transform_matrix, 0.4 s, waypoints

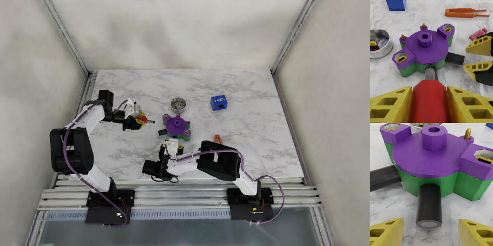R 233 36 35, 90 -14 -42, -15 -99 1, 51. L 312 168 149, 12 -87 -48, -99 -14 1, 30. Camera -171 -4 943, 51 -2 -86, -1 -100 1
right matrix: 0.421 -0.147 0.895 0.233 -0.055 -0.989 -0.137 0.036 0.905 0.009 -0.424 0.035; gripper: 0.051
left matrix: 0.078 -0.990 0.118 0.312 -0.470 -0.141 -0.871 0.168 0.879 0.012 -0.476 0.149; gripper: 0.030

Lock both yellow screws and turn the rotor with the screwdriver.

right matrix: 0.428 -0.148 0.891 0.249 -0.064 -0.989 -0.133 0.037 0.901 0.000 -0.433 0.026
left matrix: 0.078 -0.990 0.119 0.312 -0.469 -0.141 -0.872 0.168 0.880 0.012 -0.475 0.149; gripper: 0.000
